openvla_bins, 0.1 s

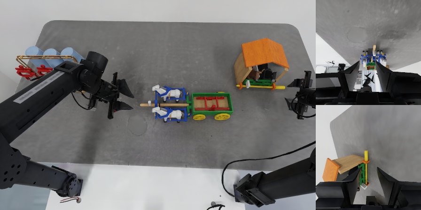R 519 -48 712, 4 -21 98, -3 98 21, 44. L -100 -10 656, 62 34 71, 1 -91 42, 44. Camera 717, -2 -43 -90

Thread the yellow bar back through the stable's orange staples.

128 128 130 128 127 128 126 128 128 128 128 128 128 125
